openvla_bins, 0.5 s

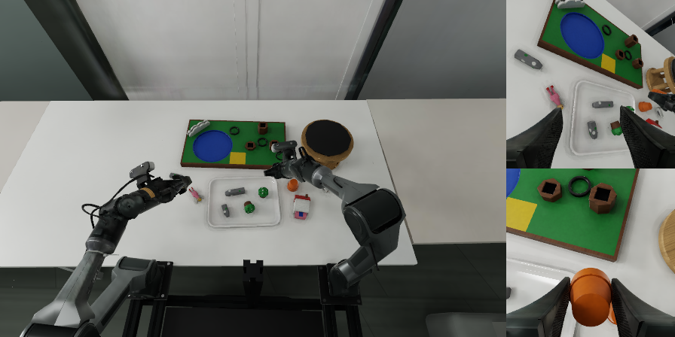R 105 3 954, -16 2 99, 97 -17 17, 43. L -224 48 802, 36 -21 91, 83 -37 -41, 63. Camera 907, 0 -52 -86

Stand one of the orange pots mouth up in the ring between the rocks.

98 105 123 166 86 142 74 164 94 142 82 171 95 158
